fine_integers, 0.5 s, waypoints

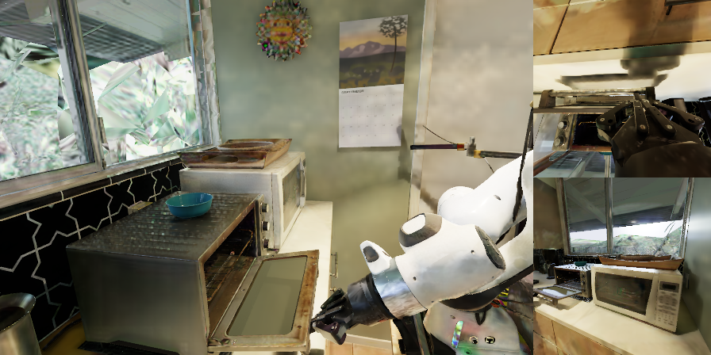R 320 307 83, 78 1 -62, -1 100 1, 0. Camera 220 762 499, 36 -91 -23, -93 -36 -4
32011,30703,8297,-42,22420,94,35

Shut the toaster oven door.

36583,31255,18605,67,23662,-41,0
